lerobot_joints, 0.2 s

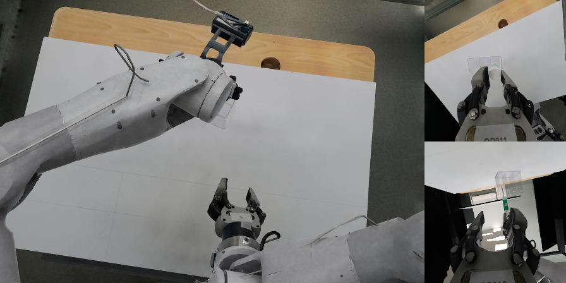R joints 18 -78 -36 -132 -61 -38 81, 368 -17 176, 78 12 -61, 0 98 20, 49. L joints -5 -72 12 -75 -16 33 -51, 570 35 207, 43 -15 -89, -34 -94 -1, 25. Camera 175 -1 1158, 27 4 -96, 14 -99 0
{"right_j1.pos": 18.3, "right_j2.pos": -78.0, "right_j3.pos": -36.4, "right_j4.pos": -132.1, "right_j5.pos": -61.3, "right_j6.pos": -38.4, "right_j7.pos": 81.0, "right_grip.pos": 39, "left_j1.pos": -4.8, "left_j2.pos": -71.8, "left_j3.pos": 11.9, "left_j4.pos": -75.5, "left_j5.pos": -15.9, "left_j6.pos": 32.8, "left_j7.pos": -50.8, "left_grip.pos": 20}

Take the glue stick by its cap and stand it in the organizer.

{"right_j1.pos": 18.6, "right_j2.pos": -78.2, "right_j3.pos": -36.9, "right_j4.pos": -132.0, "right_j5.pos": -60.6, "right_j6.pos": -38.0, "right_j7.pos": 81.2, "right_grip.pos": 40, "left_j1.pos": -3.6, "left_j2.pos": -71.6, "left_j3.pos": 10.2, "left_j4.pos": -75.5, "left_j5.pos": -13.8, "left_j6.pos": 33.1, "left_j7.pos": -51.9, "left_grip.pos": 9}
